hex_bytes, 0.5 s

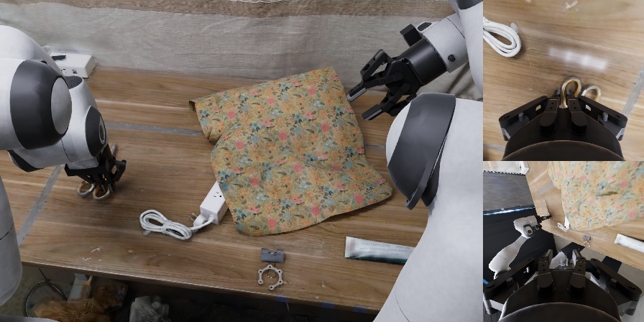R 237 599 678, -77 62 -18, 64 73 -23, 45. L -343 926 734, 5 100 -2, -100 5 -7, 9. Camera 953, 0 75 66, 100 0 0

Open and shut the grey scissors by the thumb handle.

7ED8028037FE7F180278280380780980780380AFFF
